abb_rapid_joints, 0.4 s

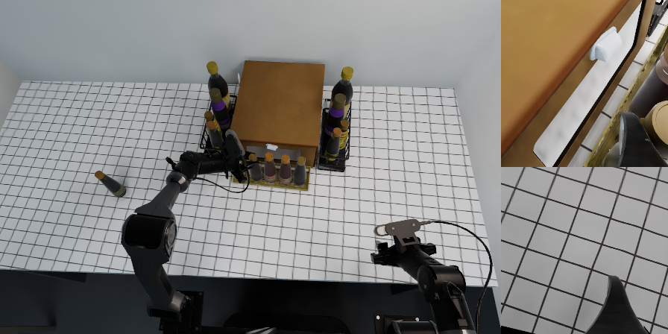R joints 7 48 -36 10 50 -12, 205 -251 178, 50 15 -85, 26 -96 -1, 50. L joints -6 110 -70 -75 47 109, 441 129 137, 42 -70 -58, -86 -51 0, 23. Camera -6 2 1029, 42 13 -90, 11 -99 -10
T_ROB_R: MoveAbsJ [7.0,47.7,-35.5,9.6,50.4,-12.3], vmax, fine, tool0;
T_ROB_R: g_MoveTo 50.0;
T_ROB_L: MoveAbsJ [-6.2,110.1,-69.6,-74.9,46.6,108.7], vmax, fine, tool0;
T_ROB_L: g_MoveTo 23.4;

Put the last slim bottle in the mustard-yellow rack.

T_ROB_L: MoveAbsJ [-6.2,110.1,-69.6,-75.0,46.4,108.7], vmax, fine, tool0;
T_ROB_L: g_MoveTo 69.6;
